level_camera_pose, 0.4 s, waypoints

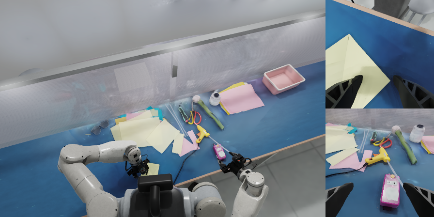R 357 1158 377, -36 56 75, 89 -3 45, 82. L -140 1290 306, 17 92 -34, -80 -7 -59, 49. Camera 1306, -1 85 53, 100 1 0
R589790344464556575589497545082 L465822326517592466420493441049

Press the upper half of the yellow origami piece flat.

L462808326517592466419493441082
